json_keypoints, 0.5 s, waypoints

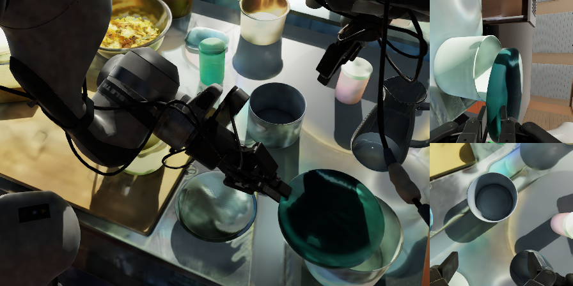R 586 -2 250, 6 16 -99, 94 -35 0, 89. L 327 16 187, -8 -93 -36, -2 -36 93, 22. Camera -57 -21 811, 56 23 -80, 39 -92 1
{"right": {"points": [578.9, -21.1, 368.4, 535.0, 16.7, 250.1, 637.0, -21.3, 250.1]}, "left": {"points": [336.7, 128.1, 229.3, 326.4, 9.0, 206.1, 327.0, 23.9, 167.1]}}

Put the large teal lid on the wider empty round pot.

{"right": {"points": [578.8, -21.1, 368.5, 534.6, 16.6, 250.2, 636.9, -21.4, 250.1]}, "left": {"points": [341.8, 118.8, 238.3, 331.1, 2.9, 207.2, 331.6, 9.8, 188.0]}}
